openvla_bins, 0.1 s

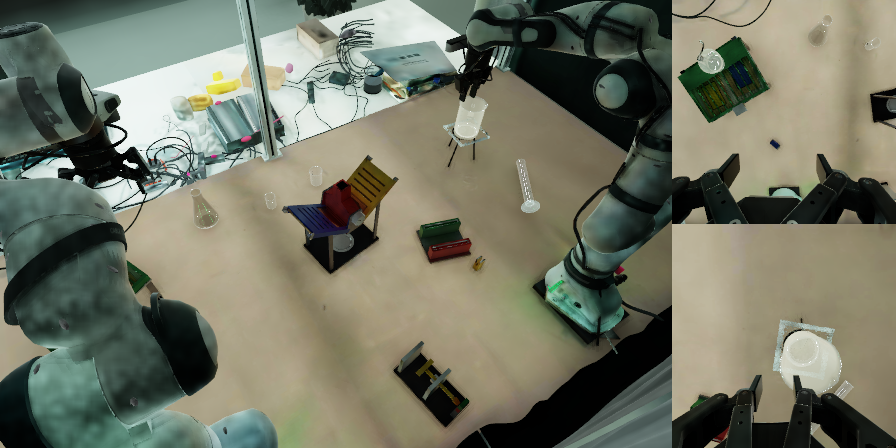R 434 -422 1381, 0 62 79, 86 -39 31, 39. L -441 -51 860, 3 64 77, 89 -37 27, 88. Camera 1154, 0 -60 -80

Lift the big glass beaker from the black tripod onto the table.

128 128 128 128 128 128 115 128 128 128 128 128 128 255
